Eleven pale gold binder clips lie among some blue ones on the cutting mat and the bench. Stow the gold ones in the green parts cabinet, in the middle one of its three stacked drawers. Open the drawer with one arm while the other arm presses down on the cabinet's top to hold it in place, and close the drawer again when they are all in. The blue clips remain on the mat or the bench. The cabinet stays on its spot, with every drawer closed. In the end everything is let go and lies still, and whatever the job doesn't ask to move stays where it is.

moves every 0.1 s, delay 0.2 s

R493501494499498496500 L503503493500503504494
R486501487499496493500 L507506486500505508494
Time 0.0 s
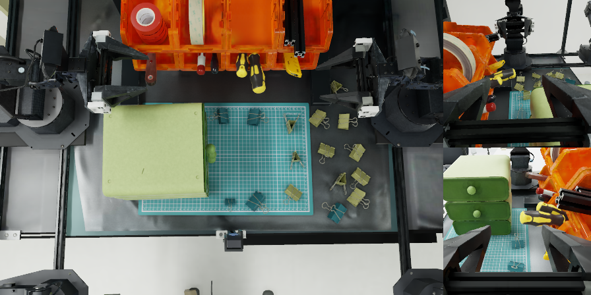C580 R551687315401515498498502600056 L465677315600496499499499400057

R471504474498493486500 L511509472501510514481
R460505464497490482500 L514510461502514519484
R455512461498491479500 L512511457503515521477
R454516461499493478500 L510512458504514522484
R454520463501496479500 L505511461505513521479
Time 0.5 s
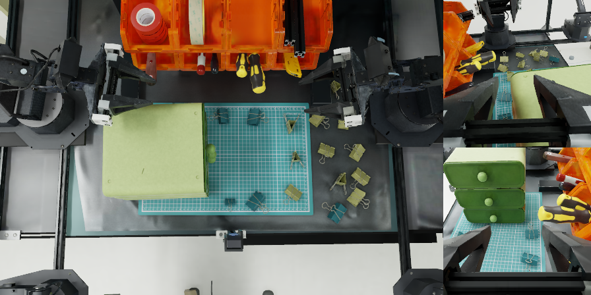C580 R541692307407534489490506599056 L468683306598517487487499401034

R455523463504498480500 L502510464505512521486
R456528466507499482500 L498509467506511521484
R457532468508500483500 L496509469507510521491
R460531473507502486500 L494505474507509519500
R464531477507504488500 L493503478507508517500
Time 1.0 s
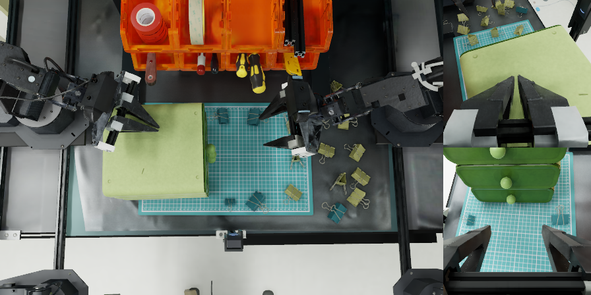C580 R521707292425565487491509599056 L468691290582551473469499405001

R473520483505503493500 L494499485505506512500
R480511488504502497500 L496497489504504507500
R489500492 L499500494502502503500
R494493495 L501503496
R496487496 L502504499
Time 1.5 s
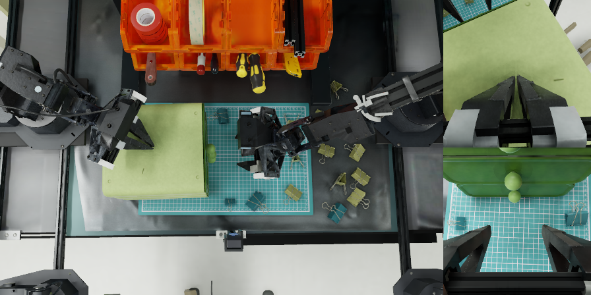C580 R510722285438578497497501600056 L465695282565571472460500408000

R496487496499500503500 L501506499
R497488496 L500506500
R497487496499499503500 L500508500
R497489496 L499507500
R499491498 L498507501
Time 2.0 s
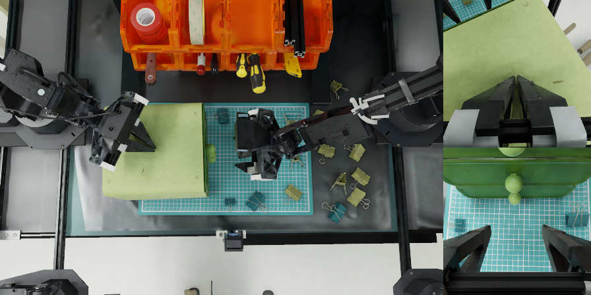C580 R509722285438578498497501600056 L466696282566569471460500408000

R499493499 L498506501
R500495499 L498506501
R500497500 L497506501
R500498499 L498506501
L498505501
